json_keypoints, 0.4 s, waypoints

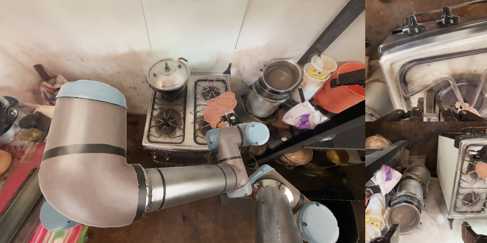R 369 -451 523, 48 1 -88, -1 100 1, 87. L 363 -207 130, 37 6 -93, 15 98 12, 20. Camera 76 0 861, 43 4 -90, 4 -100 -2
{"right": {"points": [312.0, -453.1, 628.4, 370.0, -505.0, 522.5, 368.5, -397.7, 523.5]}, "left": {"points": [318.5, -213.8, 241.4, 366.4, -187.1, 132.8, 360.3, -226.4, 127.8]}}

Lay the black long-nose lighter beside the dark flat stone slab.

{"left": {"points": [332.9, -210.7, 207.3, 381.7, -183.8, 99.2, 375.5, -223.1, 94.1]}}
